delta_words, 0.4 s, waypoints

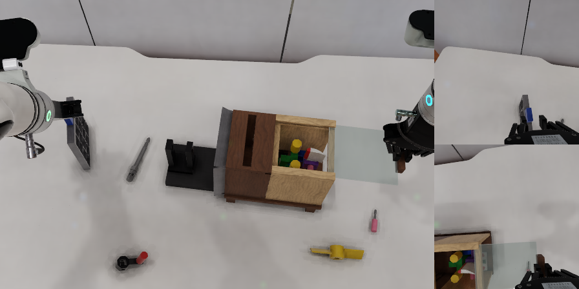R 282 631 307, 2 100 0, 99 -2 -13, 10. L -243 614 370, -9 86 50, 99 0 17, 25. Camera 776, 0 89 46, 100 0 0

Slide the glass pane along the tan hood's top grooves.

R left 12 tipaway 0 close 10 L right 1 down 1 away 1 close 1
